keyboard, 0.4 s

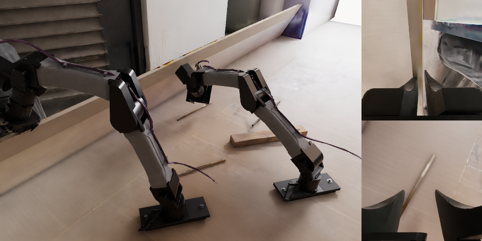R 94 689 1154, 25 62 75, 96 -3 -29, 60. L -458 498 652, -51 86 -1, -69 -41 59, 10. Camera 746, 0 57 82, 100 0 0

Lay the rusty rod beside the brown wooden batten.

R> a7 f4 s1 x1 L> x10
